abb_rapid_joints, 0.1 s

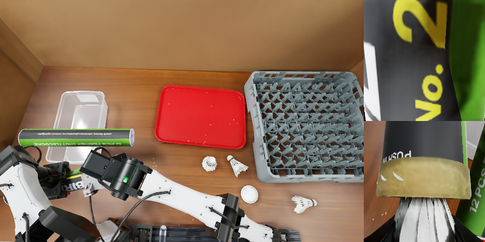R joints 71 135 143 -71 8 -45, 200 261 205, 26 37 -89, 87 32 39, 41. L joints 54 90 69 -72 2 -48, 162 449 134, 0 -7 -100, 98 19 -1, 68. Camera 75 54 891, 41 0 -91, 3 -100 1
T_ROB_R: MoveAbsJ [70.7,135.0,142.6,-71.0,8.0,-45.1], vmax, fine, tool0;
T_ROB_R: g_MoveTo 40.9;
T_ROB_L: MoveAbsJ [53.8,89.9,69.0,-72.5,2.1,-47.7], vmax, fine, tool0;
T_ROB_L: g_MoveTo 68.3;

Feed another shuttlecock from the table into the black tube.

T_ROB_R: MoveAbsJ [71.2,139.1,148.1,-73.4,8.6,-43.2], vmax, fine, tool0;
T_ROB_R: g_MoveTo 36.4;
T_ROB_L: g_MoveTo 27.5;
